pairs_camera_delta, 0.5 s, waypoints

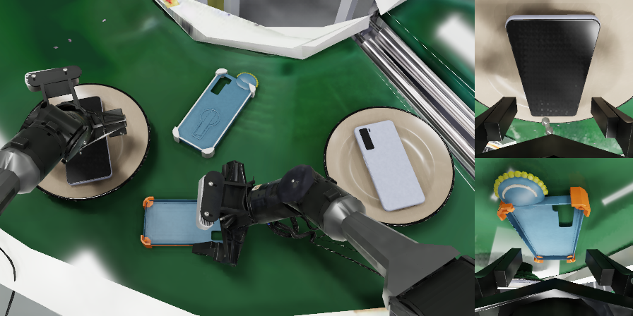R -54 101 858, -66 26 71, -7 91 -40, 83. L -264 -47 874, -14 -8 99, -97 19 -12, 83. Camera 871, 3 -41 -91

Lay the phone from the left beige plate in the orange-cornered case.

R: position x=+145 y=-21 z=-70 rotation rx=-0.5 ry=+14.2 rz=+34.7 grip=+1 | L: position x=+0 y=+0 z=+0 grip=+1
